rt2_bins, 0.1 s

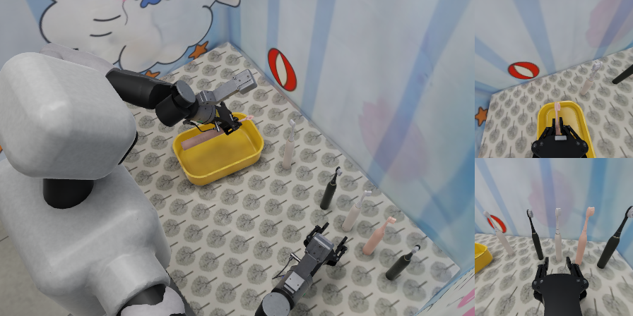R 443 -216 99, 94 23 -23, 22 -97 -8, 46. L 444 174 133, 62 -2 -78, -25 -95 -18, 10. Camera 12 -403 1118, 32 42 -85, 80 -60 0

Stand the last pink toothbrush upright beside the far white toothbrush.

0 123 140 128 132 130 133 87 128 124 132 124 120 124 255
